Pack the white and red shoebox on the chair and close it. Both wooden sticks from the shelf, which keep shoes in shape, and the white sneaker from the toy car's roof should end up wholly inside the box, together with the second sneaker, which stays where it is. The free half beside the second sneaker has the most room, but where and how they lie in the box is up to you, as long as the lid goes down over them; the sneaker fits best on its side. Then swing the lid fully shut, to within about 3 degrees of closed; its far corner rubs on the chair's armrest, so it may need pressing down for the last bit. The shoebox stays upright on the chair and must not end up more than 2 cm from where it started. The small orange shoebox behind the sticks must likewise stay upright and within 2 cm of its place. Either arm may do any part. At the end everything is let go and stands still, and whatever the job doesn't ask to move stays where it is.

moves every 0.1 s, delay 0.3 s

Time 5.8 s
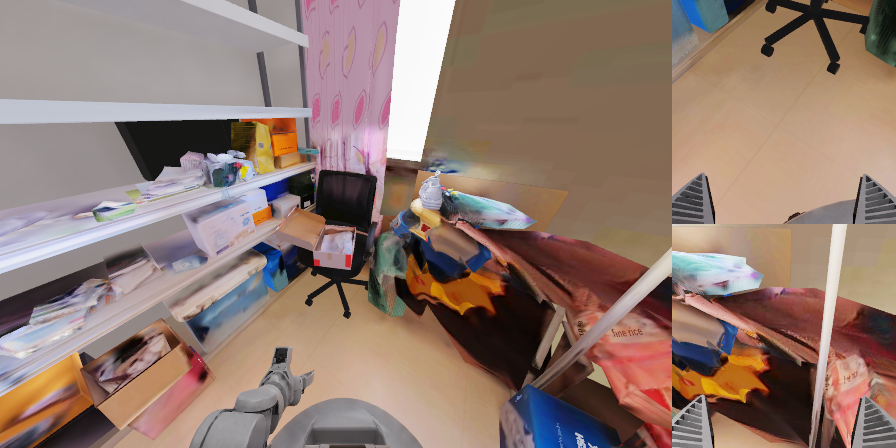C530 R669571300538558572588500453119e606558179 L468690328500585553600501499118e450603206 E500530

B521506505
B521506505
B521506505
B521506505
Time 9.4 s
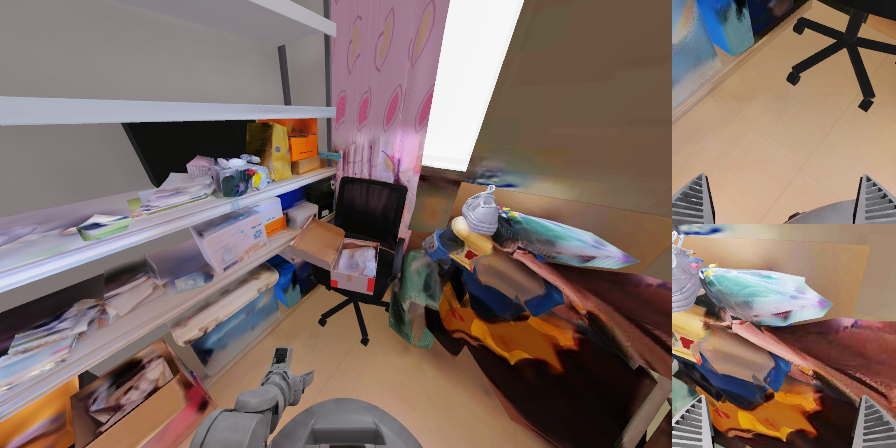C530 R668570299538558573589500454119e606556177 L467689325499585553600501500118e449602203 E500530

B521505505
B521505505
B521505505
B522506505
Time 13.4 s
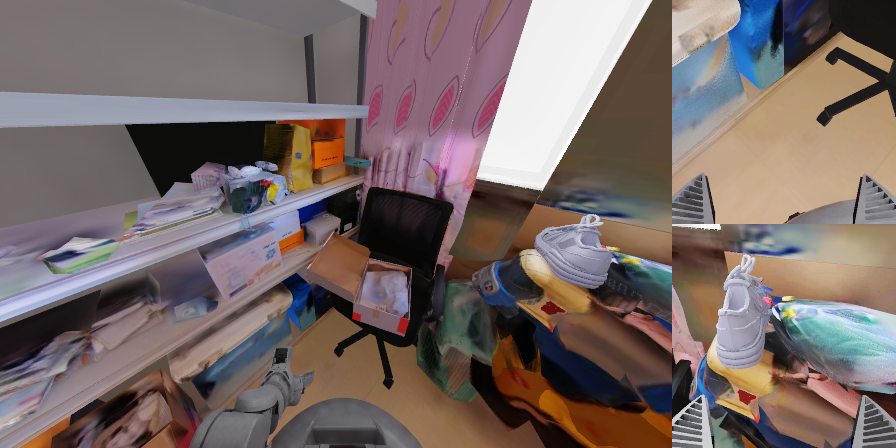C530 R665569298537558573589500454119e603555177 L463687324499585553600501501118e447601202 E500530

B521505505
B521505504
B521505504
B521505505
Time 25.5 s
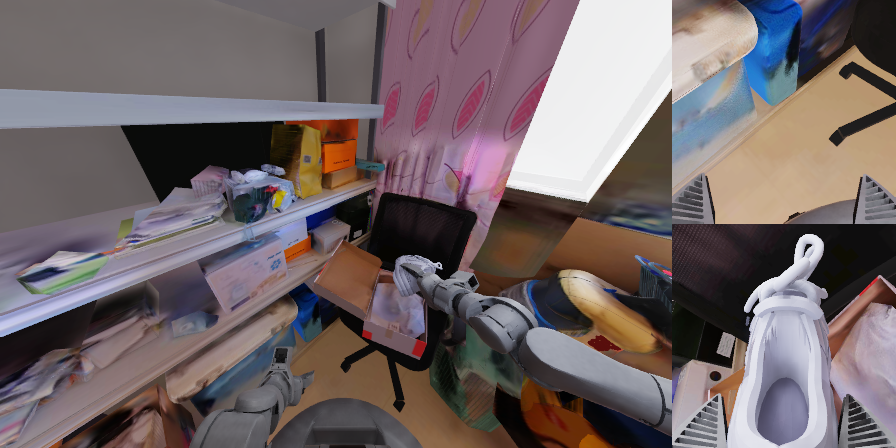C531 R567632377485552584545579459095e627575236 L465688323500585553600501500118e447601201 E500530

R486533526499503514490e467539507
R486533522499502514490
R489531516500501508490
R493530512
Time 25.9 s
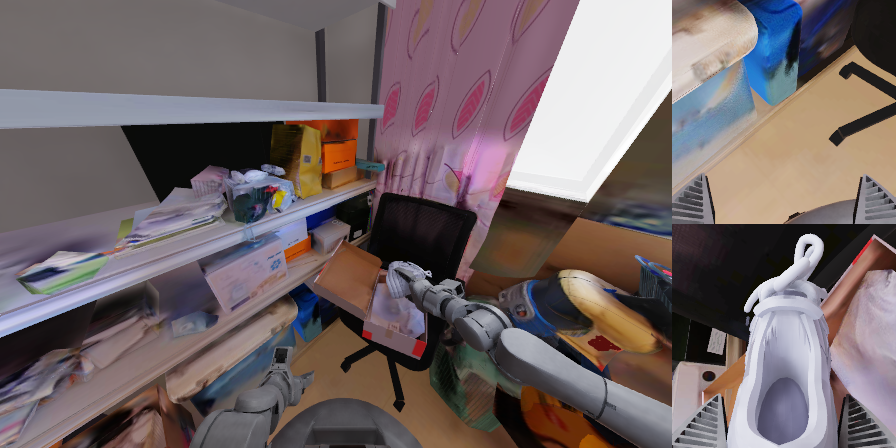C531 R563645384480551584532584457095e619587237 L465688323500585553600501500118e447601201 E500530

R494528509
R496528508
R497526506
R497523505e483511503
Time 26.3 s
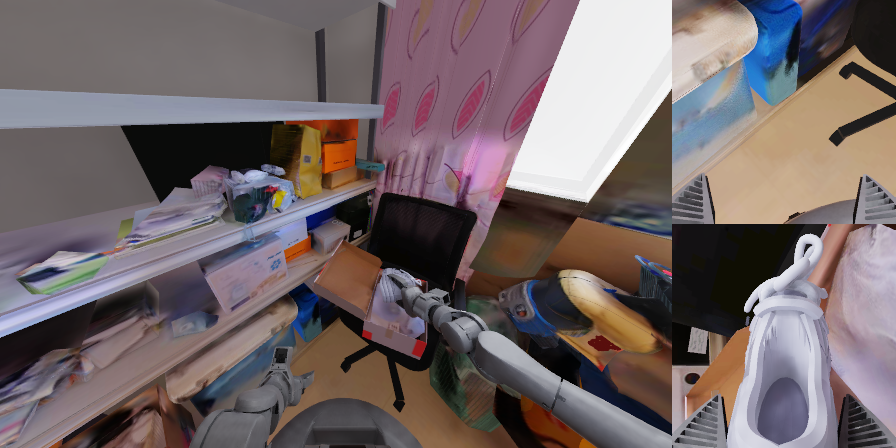C531 R559659389476550583524586455095e609596240 L465688323500585553600501500118e447601201 E500530

R497521504e484510502
R497522502
R498517502
R498513502
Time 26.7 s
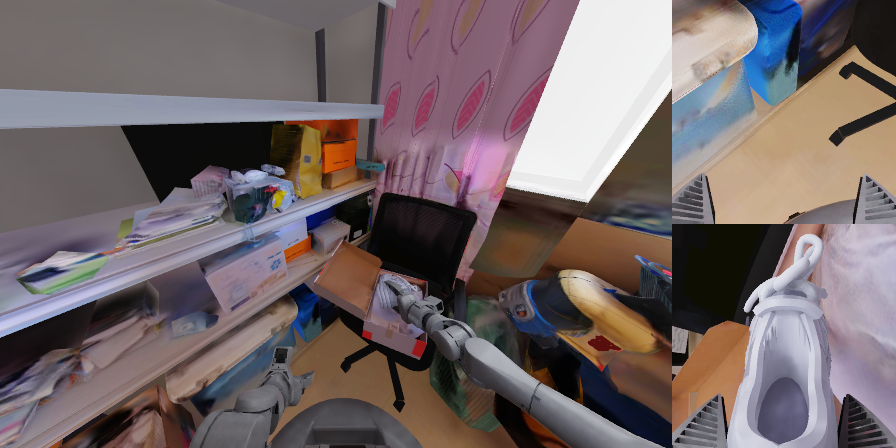C531 R558671391476550584524586456095e603600242 L465688323500585553600501500118e447601201 E500530

R498508502
R498506501
R498503501
R498502501
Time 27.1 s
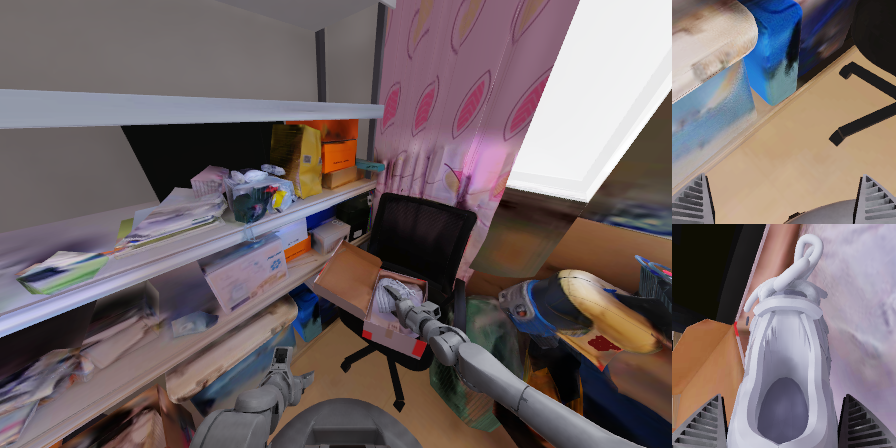C531 R558678391476550584524586456095e600602243 L465688323500585553600501500118e447601201 E500530

R499501501
R499500501
R498499501
R498498501
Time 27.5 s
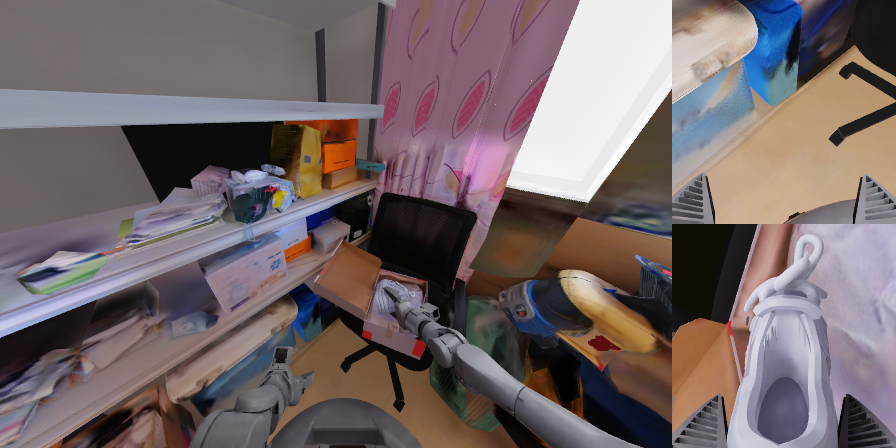C531 R558680391476549584524586456095e599603243 L465688323500585553600501500118e447601201 E500530

R498498501
hold
hold
R499499501500500500526
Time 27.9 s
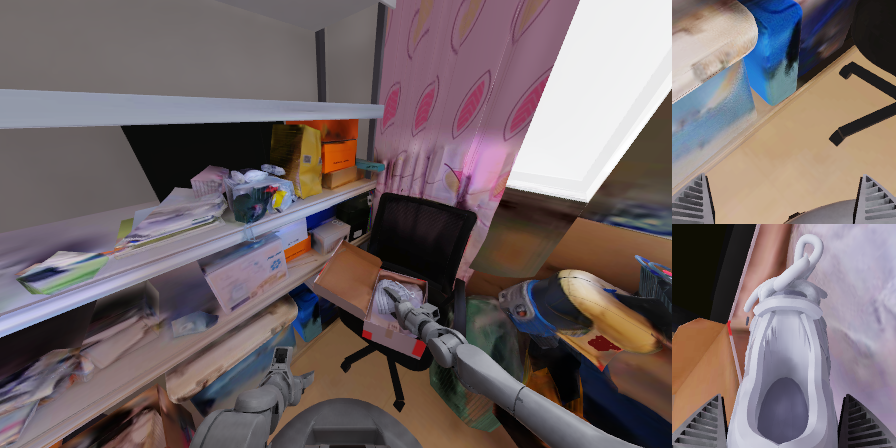C531 R558680391476549584524586456095e599603244 L465688323500585553600501500118e447601201 E500530

R500499500500500500526
R500500500500500500524
R500501500500500500505
hold
hold
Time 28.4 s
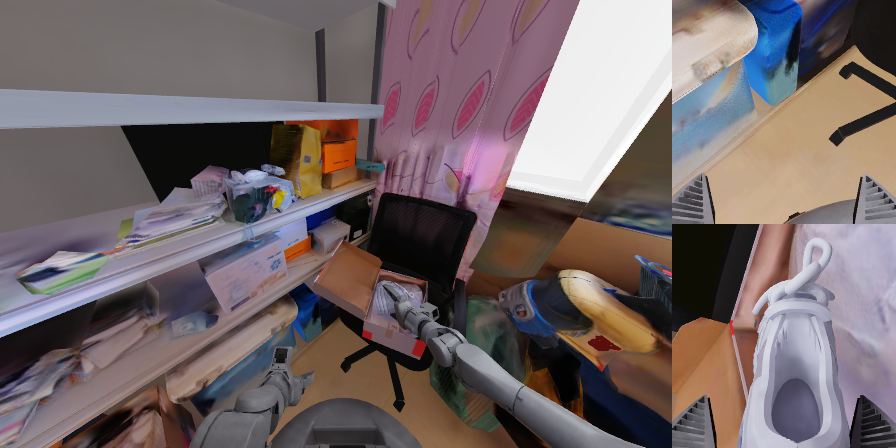C531 R557679391476549584524587456117e598603244 L465688323500585553600501500118e447601201 E500530

hold
R501501499496500499500
R500501499492500498500
R500497501487500497500
R502496503483501496500
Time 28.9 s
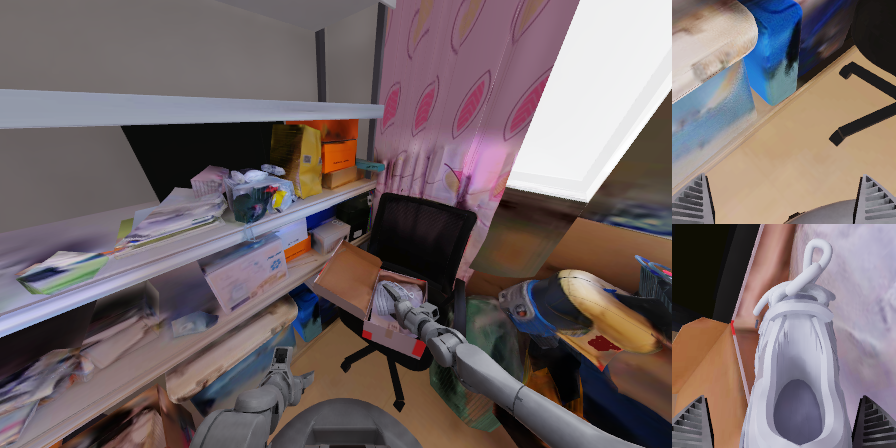C531 R557679392476549584524587456120e598603244 L465688323500585553600501500118e447601201 E500530

R503489503487501496500
R502485501492500498500
R504482493496500499500
R506478488
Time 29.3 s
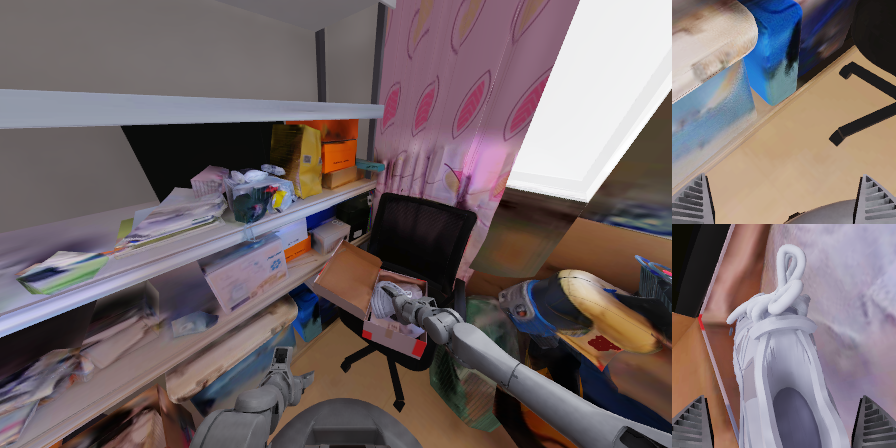C531 R557681390479567571529574439120e601601249 L465688323500585553600501500118e447601201 E500530

R506482483
R506487480
R506485481e509495483
R506484480e508495483
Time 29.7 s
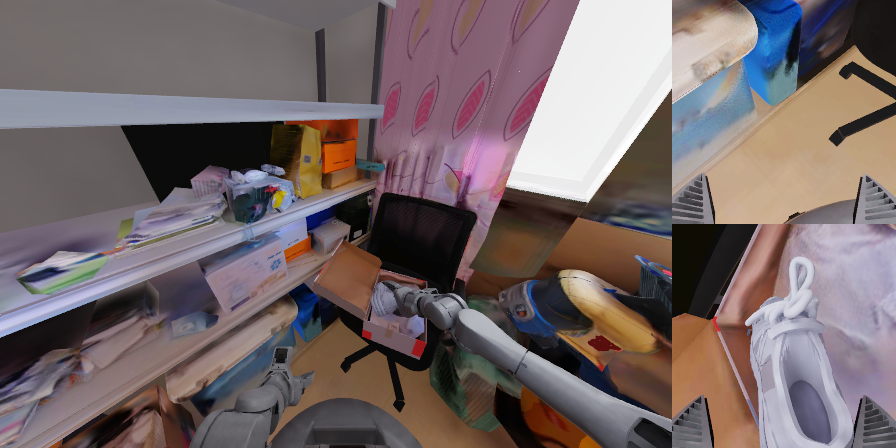C531 R558672388480570568530571436120e605599250 L465688323500585553600501500118e447601201 E500530

R504474477
R506464475
R505464478
R503471480
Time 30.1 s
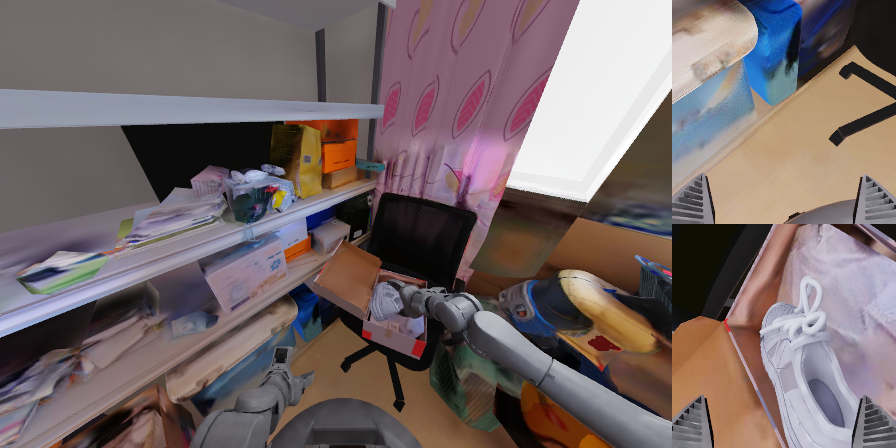C531 R560663382480570568530571436120e609596244 L465688323500585553600501500118e447601201 E500530

R502480485
R502489489
R501494491
R501496493e510489501
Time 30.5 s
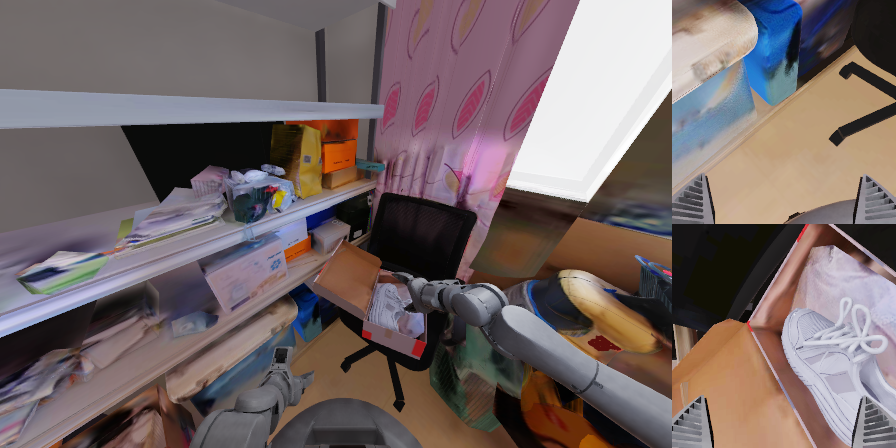C531 R562649376480570569530571436120e616590240 L465688323500585553600501500118e447601201 E500530

R501499495e509490502
R502501497
R500501498
R499501498
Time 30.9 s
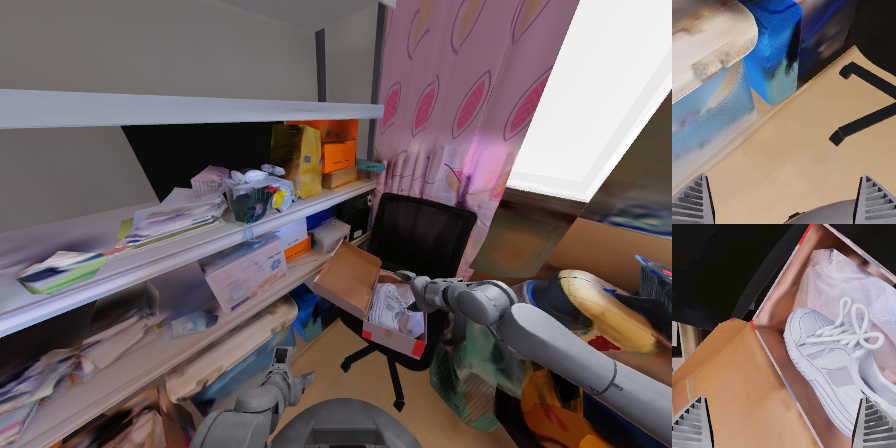C531 R562645374480570568530571436120e618587239 L465688323500585553600501500118e447601201 E500530

R499501498
R500502498
R500501498
R500501498
R500502498
R500502498
R500501498
R500501498
R500502498
R500502498
R500501498
R500501498
R500502498
R500502498
R500501498
R500501498
R500502498
R500502498
R500501498
R500501498
R500502498
R498501498500498499460
R496500499502495496460
R494499499503490493460
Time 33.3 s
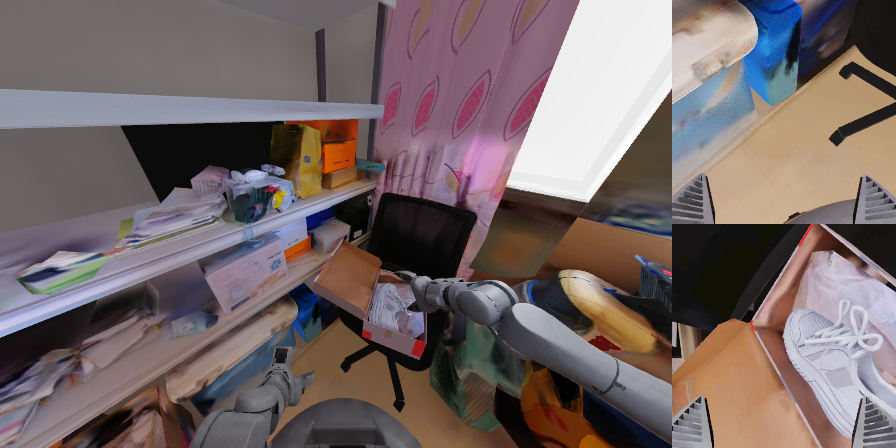C531 R563644373480571568530570436120e620586240 L465688323500585553600501500118e447601201 E500530

R494497500504487491460e513484504
R495497500505487490465
R495498500505487490488
R494498500506486490500
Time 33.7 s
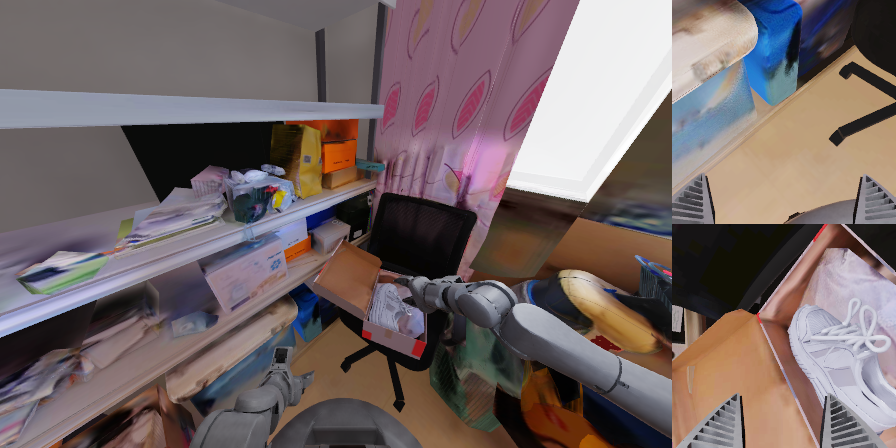C531 R561644373478569569541570442055e622583240 L465688323500585553600501500118e447601201 E500530

R494497501506486489500
R494498499505486490500e501497501
R494496501505487491500e499501500
R493502497504487491500
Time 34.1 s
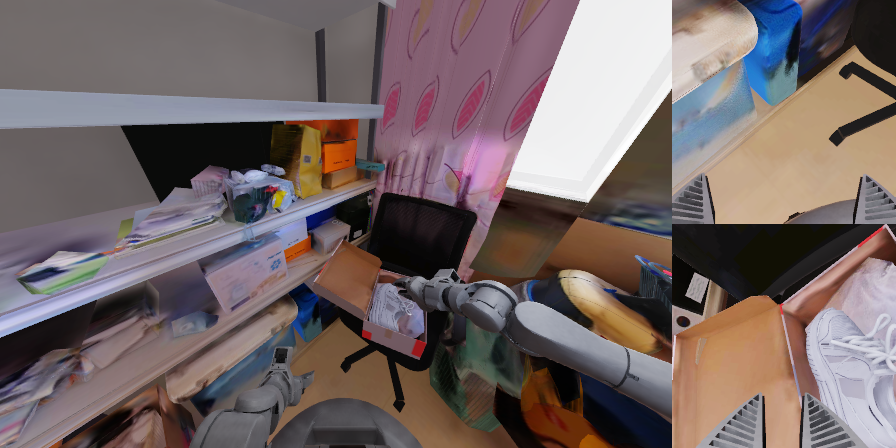C531 R558642374474567570561567458030e626578242 L465688323500585553600501500118e447601201 E500530

R493501498505487491500
R495498501506487490500
R494497501506486489500e498502503
R494496501505486489500e496506503
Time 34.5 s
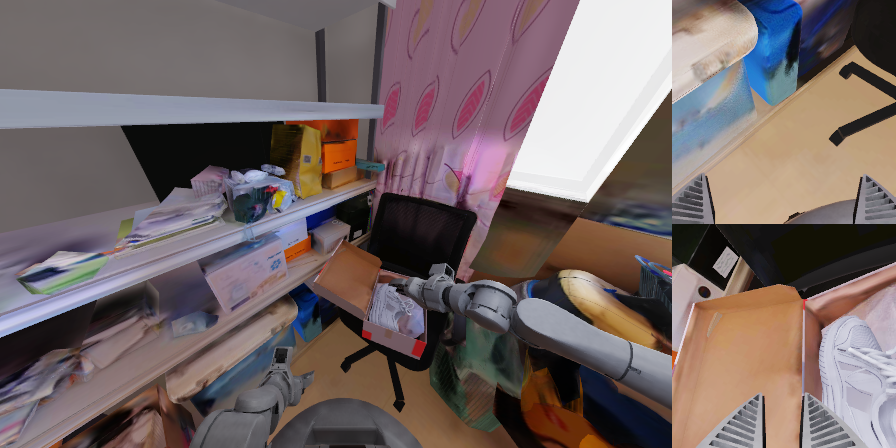C531 R555641374469565570576561477030e626576243 L465688323500585553600501500118e447601201 E500530

R493498499504487491500
R493497500505487491500
R495497501506487491500
R495496502505488491500e497505505
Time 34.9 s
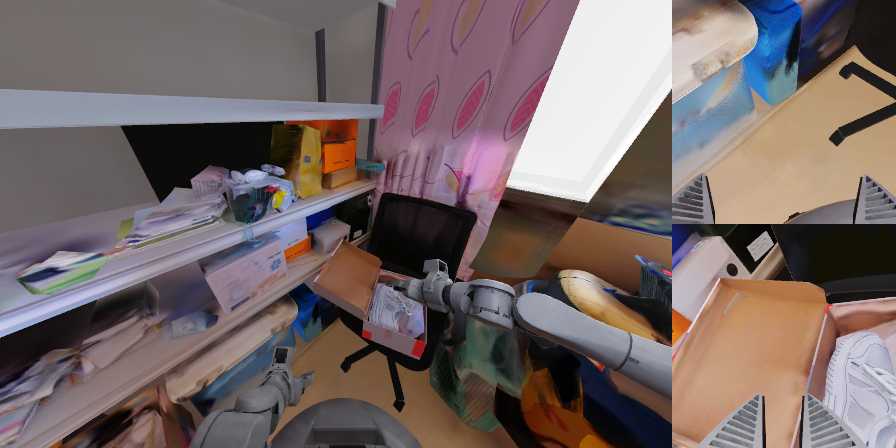C531 R552639374465564569587550499030e627576245 L465688323500585553600501500118e447601201 E500530

R495497502505488490500e495509505
R492496501506487491500
R492495501506486490500
R494496501505486490500
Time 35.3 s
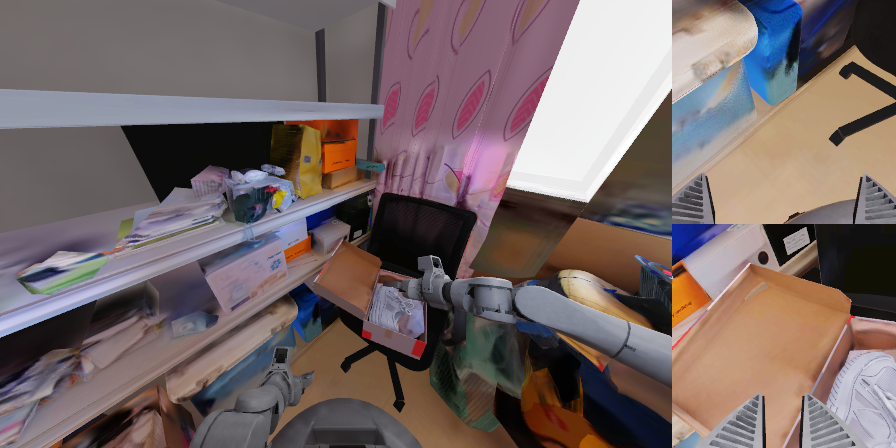C531 R549638375461563567591536519030e627575247 L465688323500585553600501500118e447601201 E500530

R495494503506487490500e496504509
R496495504506488490500e495507507
R492497500505487492500
R493495501505489493500
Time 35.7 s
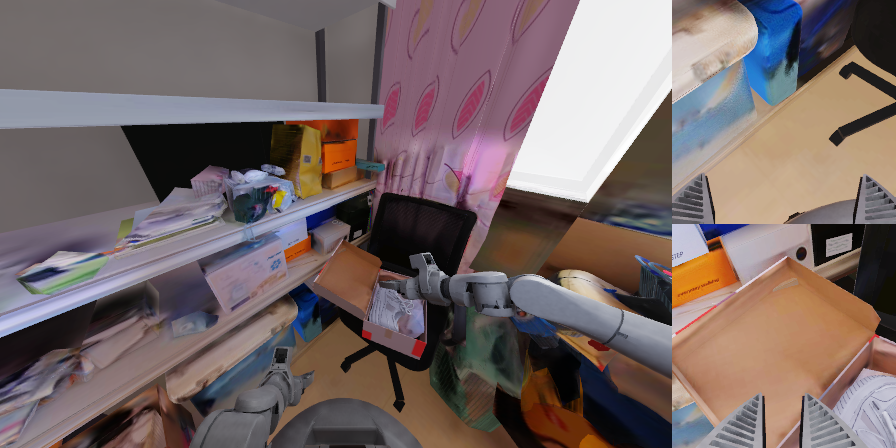C530 R546636375456563564589521540030e627575251 L465688323500585553600501500118e447601201 E500530

R496495502504491493500
R496496501503493495500e496505505
R498496502502495497500e495507503
R496500499501497498500
